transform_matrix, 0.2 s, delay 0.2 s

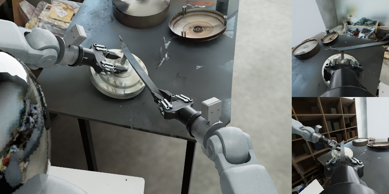R 587 -12 131, 55 80 -24, 77 -60 -20, 22. L 692 137 94, 61 -50 -61, -73 -66 -19, 46. Camera -163 -261 1033, 61 23 -76, 34 -94 -1
right matrix: 0.303 0.775 0.555 0.587 0.074 -0.599 0.797 -0.012 0.950 -0.201 -0.239 0.131; gripper: 0.022
left matrix: 0.308 -0.732 0.608 0.692 -0.564 -0.655 -0.503 0.137 0.767 -0.188 -0.614 0.094; gripper: 0.046

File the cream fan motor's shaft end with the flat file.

right matrix: 0.333 0.773 0.541 0.610 0.107 -0.601 0.792 0.015 0.937 -0.206 -0.283 0.130; gripper: 0.000
left matrix: 0.308 -0.732 0.608 0.692 -0.564 -0.655 -0.503 0.137 0.766 -0.188 -0.614 0.094; gripper: 0.001
